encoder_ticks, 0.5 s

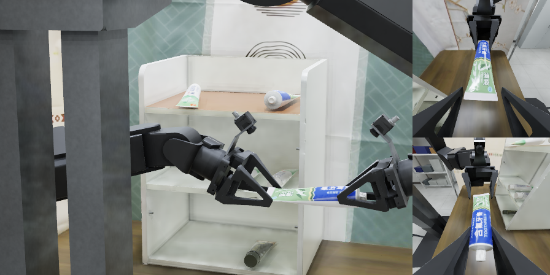R joints -26 55 44 -76 -9 68 -33, 342 -255 218, 2 93 -36, 100 -2 0, 36. L joints 22 -6 -39 80 22 -52 -31, 343 -128 208, 1 -91 -42, -100 -1 0, 69. Camera -768 -379 532, 93 30 -20, 31 -95 0
1748,2674,2545,1183,1946,2824,1669,36,2293,1984,1602,2961,2302,1452,1693,69

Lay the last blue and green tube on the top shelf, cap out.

1755,2682,2533,1156,1902,2823,1697,0,2240,1915,1649,3055,2341,1474,1662,71
